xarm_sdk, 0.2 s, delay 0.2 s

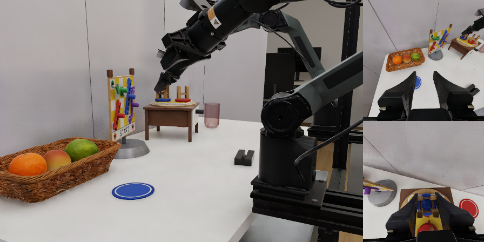R 554 -165 179, 62 21 -75, 31 -95 0, 40. L 233 273 278, 82 -19 -54, -23 -97 0, 40. Camera -123 877 282, 48 -86 -18, -87 -49 0
right.set_servo_cartesian([554.1, -165.4, 179.5, -180.0, -41.1, 18.3])
right.set_gripper_position(338)
left.set_servo_cartesian([232.7, 273.2, 278.1, -179.8, -57.4, -13.4])
left.set_gripper_position(338)

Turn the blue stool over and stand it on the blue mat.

right.set_servo_cartesian([552.5, -165.5, 214.7, -180.0, -41.0, 18.3])
right.set_gripper_position(291)
left.set_servo_cartesian([232.7, 273.2, 278.1, -179.8, -57.4, -13.3])
